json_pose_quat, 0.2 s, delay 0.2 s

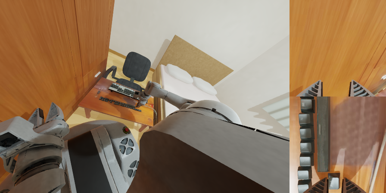R 324 -492 21, 11 -9 -99, 74 -65 15, 18. L 341 67 286, 93 -2 -36, 10 -95 30, 35. Base. Head -43 54. Camera 43 -22 687, 37 -64 -67, -56 -73 39
{"right": {"position": [0.324, -0.492, 0.021], "rotation": [0.066, 0.909, 0.411, 0.033], "gripper": 0.018}, "left": {"position": [0.341, 0.067, 0.286], "rotation": [0.097, 0.814, 0.127, 0.558], "gripper": 0.035}, "base": [0.000, 0.000, 0.000], "head": [-0.756, 0.950]}

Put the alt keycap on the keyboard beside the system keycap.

{"right": {"position": [0.324, -0.490, 0.019], "rotation": [0.064, 0.908, 0.414, 0.032], "gripper": 0.009}, "left": {"rotation": [0.097, 0.814, 0.126, 0.558], "gripper": 0.036}, "head": [-0.756, 0.948]}
